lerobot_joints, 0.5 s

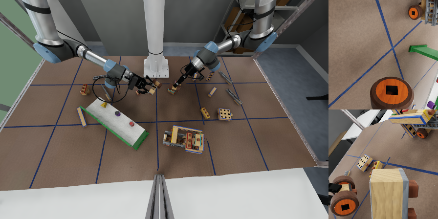R joints 29 -65 92 -15 106 63, 418 -26 201, 21 83 -52, 52 -55 -65, 44. L joints -30 -101 -113 -146 -97 -137, 405 137 230, 36 -65 -67, 70 -30 66, 31. Camera 857 1 809, -41 7 -91, 6 100 5
{"right_j1.pos": 29.3, "right_j2.pos": -65.1, "right_j3.pos": 92.3, "right_j4.pos": -15.2, "right_j5.pos": 105.7, "right_j6.pos": 62.6, "right_grip.pos": 50, "left_j1.pos": -29.6, "left_j2.pos": -101.0, "left_j3.pos": -113.4, "left_j4.pos": -145.6, "left_j5.pos": -97.2, "left_j6.pos": -137.4, "left_grip.pos": 35}

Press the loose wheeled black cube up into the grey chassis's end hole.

{"right_j1.pos": 26.9, "right_j2.pos": -60.7, "right_j3.pos": 85.3, "right_j4.pos": -7.9, "right_j5.pos": 102.3, "right_j6.pos": 62.7, "right_grip.pos": 4, "left_j1.pos": -30.9, "left_j2.pos": -98.0, "left_j3.pos": -112.3, "left_j4.pos": -155.7, "left_j5.pos": -99.9, "left_j6.pos": -139.5, "left_grip.pos": 1}
